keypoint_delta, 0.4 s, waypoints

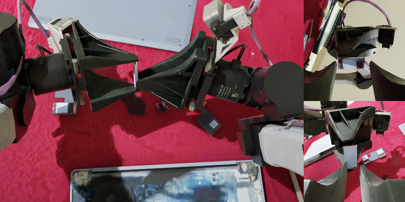R -22 565 248, -96 -14 24, 15 48 86, 19. L -46 556 253, 95 14 27, 0 -89 46, 54. Camera 702, -2 94 35, 100 2 0

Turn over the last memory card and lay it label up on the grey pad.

R499499500503507512499494489 L499492503500520490500477514
